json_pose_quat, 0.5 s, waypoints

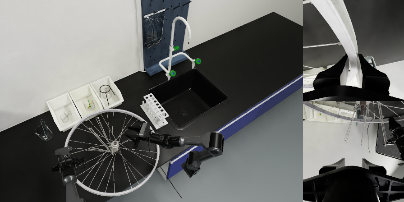R 290 -58 259, 77 64 0, -64 77 0, 41. L 377 304 133, 61 7 -79, 13 97 19, 14. Camera -236 142 1235, 51 -34 -79, -56 -83 0
{"right": {"position": [0.290, -0.058, 0.259], "rotation": [0.666, -0.239, 0.665, 0.239], "gripper": 0.041}, "left": {"position": [0.377, 0.304, 0.133], "rotation": [0.316, 0.091, 0.942, 0.069], "gripper": 0.014}}

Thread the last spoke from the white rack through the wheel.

{"right": {"rotation": [0.666, -0.240, 0.665, 0.239], "gripper": 0.042}, "left": {"position": [0.377, 0.305, 0.133], "rotation": [0.316, 0.090, 0.942, 0.069], "gripper": 0.048}}
